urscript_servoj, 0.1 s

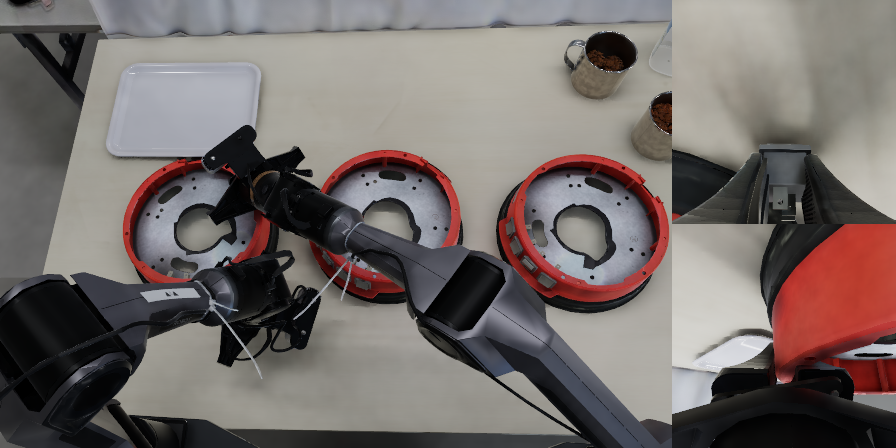R joints 54 147 -121 -20 25 26, 402 223 60, 50 48 -72, -69 73 0, 11. L joints -43 101 -36 25 43 43, 194 205 25, 9 31 -95, -96 27 0, 19. Camera 0 1 853, 38 8 -92, 6 -100 -7
servoj([0.9496, 2.5726, -2.1206, -0.3416, 0.4363, 0.4550]) # right
rq_move(227) # right
servoj([-0.7479, 1.7577, -0.6370, 0.4420, 0.7450, 0.7446]) # left
rq_move(206) # left

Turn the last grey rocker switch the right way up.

servoj([0.9495, 2.5887, -2.1218, -0.3281, 0.4322, 0.4351]) # right
rq_move(255) # right
servoj([-0.7820, 1.7481, -0.6621, 0.4091, 0.7828, 0.7409]) # left
rq_move(222) # left
